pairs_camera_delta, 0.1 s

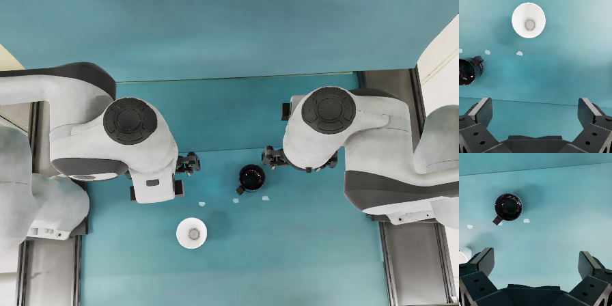R 140 26 870, 1 26 97, 100 4 -2, 85. L -133 44 872, 1 27 96, -99 13 -2, 85. Camera 1180, 0 -24 -97

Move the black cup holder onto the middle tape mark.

R: position x=+32 y=-28 z=-9 rotation rx=+0.9 ry=+2.4 rz=+4.4 | L: position x=+30 y=-3 z=+22 rotation rx=+1.2 ry=+1.5 rz=+2.1
